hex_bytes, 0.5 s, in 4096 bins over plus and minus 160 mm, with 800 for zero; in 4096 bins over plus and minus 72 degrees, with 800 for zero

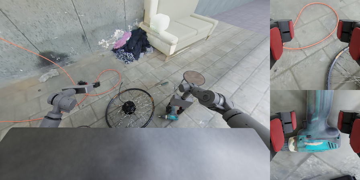R 439 1004 415, -1 100 -3, 97 0 -25, 106. L -420 709 578, 0 65 76, 100 -1 1, 106. Base. Camera 1051, 0 81 58, 100 -1 0

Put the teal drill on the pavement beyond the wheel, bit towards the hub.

86D7F066E80180D84F00B7EB7E38048087FD7FD000800800800
